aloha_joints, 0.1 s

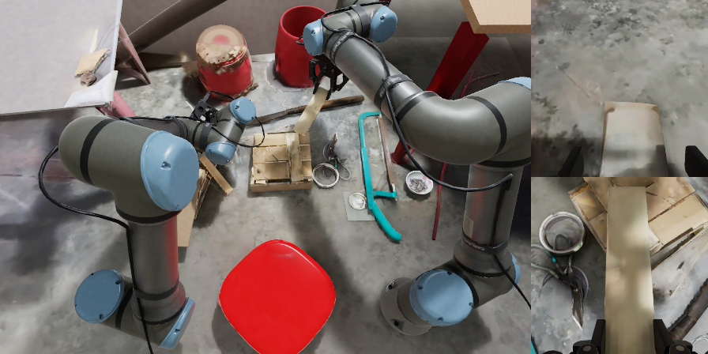R joints -66 -124 -67 -93 106 -128, 626 -169 192, -32 19 -93, 50 87 1, 43. L joints -107 -120 -111 -39 131 -87, 553 262 46, 23 63 -75, 94 -35 0, 85. Camera -96 3 999, 46 1 -89, 1 -100 -1
[-1.866, -2.087, -1.932, -0.673, 2.278, -1.518, 0.97, -1.147, -2.156, -1.161, -1.619, 1.853, -2.230, 0.49]

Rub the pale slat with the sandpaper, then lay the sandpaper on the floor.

[-1.869, -2.080, -1.927, -0.683, 2.279, -1.521, 0.97, -1.147, -2.156, -1.161, -1.619, 1.853, -2.230, 0.04]
